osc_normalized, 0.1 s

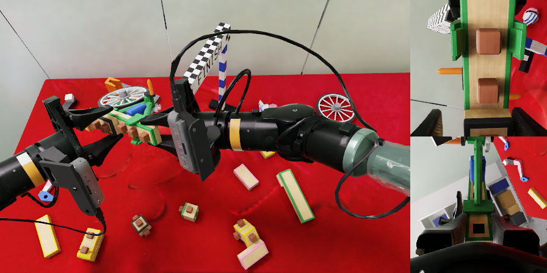R 271 95 296, 21 94 -28, -46 -16 -87, 31. L 300 178 277, 71 -66 -25, -43 -12 -90, 48. Camera 13 -3 693, 52 3 -85, -1 -100 -4

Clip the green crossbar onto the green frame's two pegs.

[0.000, 0.000, 0.000, 0.000, 0.000, 0.000, 1.00, -0.013, 0.013, 0.006, 0.000, 0.000, 0.000, 0.03]
